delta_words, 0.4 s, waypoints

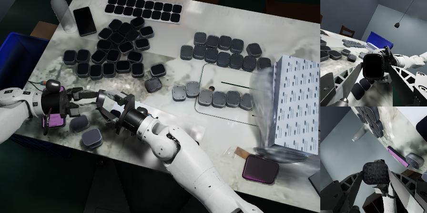R -189 705 341, -84 0 55, -35 77 -54, 60. L -199 699 341, 99 8 13, 15 -52 -84, 64. Camera 835, 0 91 41, 100 0 0

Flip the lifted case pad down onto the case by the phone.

R left 1 down 18 near 10 tipaway 2 ccw 2 tipright 5 close 12 L left 19 up 2 near 2 open 1
